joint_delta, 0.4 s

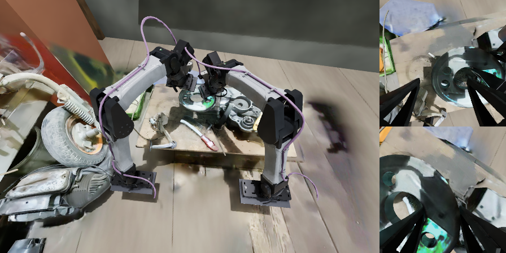R joints 33 120 109 -54 0 1, 427 -35 162, 37 23 -90, 53 -85 -1, 59. L joints -31 115 114 -65 -8 -17, 417 81 217, 43 -10 -90, -23 -97 0, 85. Camera -81 -17 720, 48 9 -87, 9 -99 -5

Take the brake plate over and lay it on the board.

R500492490505502499460 L499496473524500498499
